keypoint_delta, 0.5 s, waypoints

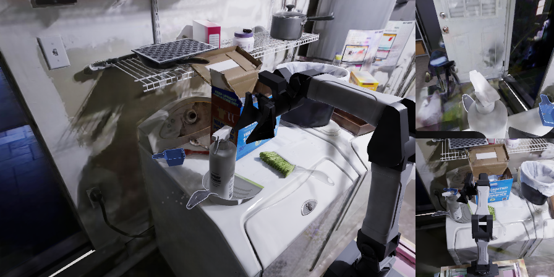R 108 378 566, -89 25 -38, -38 4 92, 69. Camera 610, 1 57 82, 100 -1 0

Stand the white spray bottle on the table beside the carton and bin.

R494498501505503495498494502
